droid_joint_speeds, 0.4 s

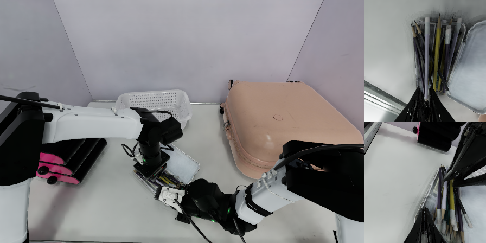R joints 71 120 45 47 5 -18, 172 52 26, 37 80 -48, 92 -24 31, 0. L joints -52 118 88 -61 2 -103, 231 98 63, -4 -1 -100, 78 -62 -2, 14. Camera -88 6 601, 75 0 -66, 2 -100 2

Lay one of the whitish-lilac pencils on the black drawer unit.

[0.00, 0.00, 0.00, 0.00, 0.00, 0.00, 1.00, 0.01, 0.02, -0.01, 0.05, 0.06, 0.01, 0.86]
